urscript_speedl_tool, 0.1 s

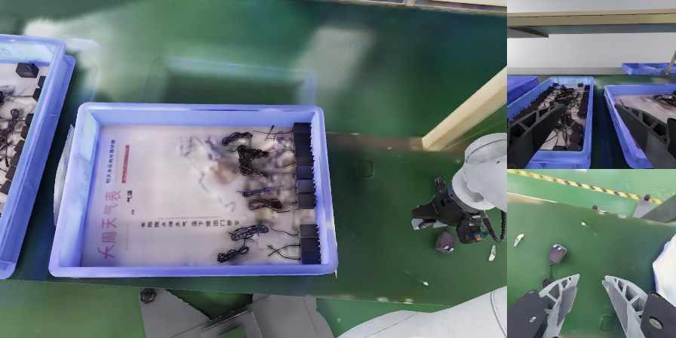R 428 742 157, 2 99 -17, -99 0 -11, 42. L -515 607 36, 1 25 97, 100 2 -1, 79. Camera 868, 5 93 35, 100 -5 0

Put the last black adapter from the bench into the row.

speedl(in_tool([0.043, -0.230, 0.064, -0.27, -0.07, 1.27]), a=5) # right
rq_move(108) # right
speedl(in_tool([0.000, 0.000, 0.000, 0.00, 0.00, 0.00]), a=5) # left
rq_move(0) # left
